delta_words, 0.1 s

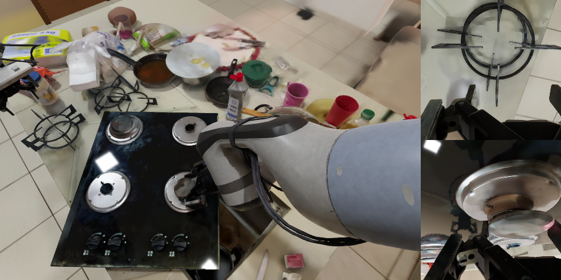R -77 668 253, -70 71 6, -15 -6 -99, 74. L -644 608 530, 0 100 -3, -55 -3 -84, 88. Camera 764, 0 84 54, 100 0 0

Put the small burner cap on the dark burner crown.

R left 6 down 6 away 9 tipaway 1 close 10 L right 0 tipaway 0
